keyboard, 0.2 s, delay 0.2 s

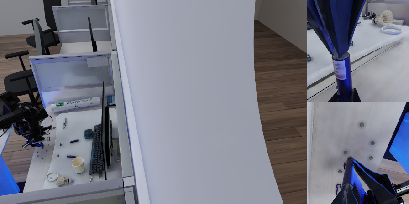R -736 1174 1155, 0 100 1, -91 0 -41, 3. L -741 1234 1157, 81 8 -58, -58 -1 -82, 12. Camera 1305, 0 60 80, 100 0 0

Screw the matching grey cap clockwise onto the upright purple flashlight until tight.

R> r1 e5 x3 L> f2 x12
